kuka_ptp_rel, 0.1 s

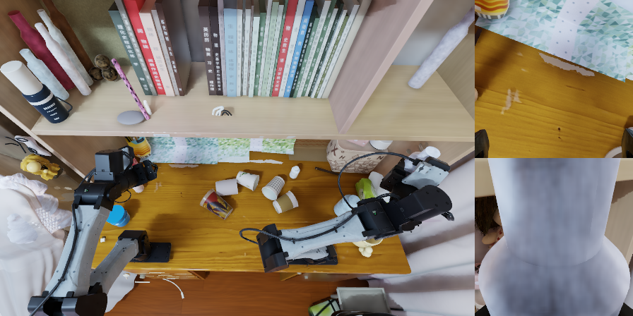R joints -78 39 55 -22 -44 -7, 163 -510 399, 83 -55 -8, -55 -84 4, 51. L joints 0 44 51 -53 5 -23, 232 295 223, 68 -9 -73, 23 -92 32, 86. Camera -150 -37 911, 54 0 -84, 1 -100 1

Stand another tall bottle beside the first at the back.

R: PTP_REL {A1 -0.39, A2 0.83, A3 2.16, A4 -2.34, A5 0.56, A6 -0.27}
R: GRIP(9.1)
L: PTP_REL {A1 0.21, A2 -0.95, A3 -0.17, A4 1.21, A5 -0.86, A6 1.79}
L: GRIP(87.0)
